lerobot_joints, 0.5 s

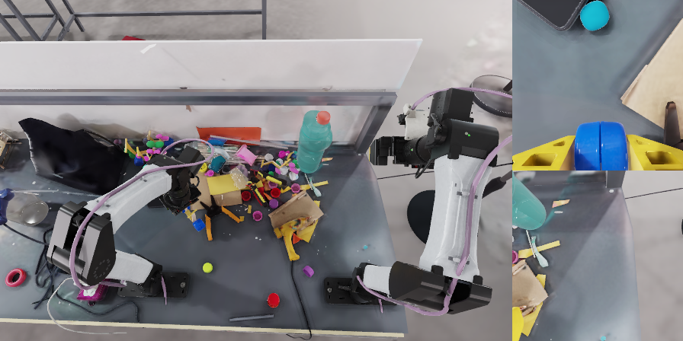R joints -13 78 98 -84 -7 -11, 275 -344 302, 46 1 -89, -1 -100 -2, 94. L joints -23 84 55 -61 -9 -66, 224 233 73, 5 15 -99, 68 -73 -8, 27. Camera -114 -22 892, 50 3 -87, 4 -100 -2
{"right_j1.pos": -13.1, "right_j2.pos": 77.6, "right_j3.pos": 98.0, "right_j4.pos": -83.9, "right_j5.pos": -6.5, "right_j6.pos": -10.8, "right_grip.pos": 100, "left_j1.pos": -23.2, "left_j2.pos": 84.0, "left_j3.pos": 54.7, "left_j4.pos": -61.4, "left_j5.pos": -9.5, "left_j6.pos": -66.0, "left_grip.pos": 28}

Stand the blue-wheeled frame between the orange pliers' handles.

{"right_j1.pos": -13.1, "right_j2.pos": 77.6, "right_j3.pos": 98.0, "right_j4.pos": -83.9, "right_j5.pos": -6.5, "right_j6.pos": -10.8, "right_grip.pos": 100, "left_j1.pos": -39.3, "left_j2.pos": 90.5, "left_j3.pos": 62.5, "left_j4.pos": -68.0, "left_j5.pos": -9.5, "left_j6.pos": -93.0, "left_grip.pos": 25}
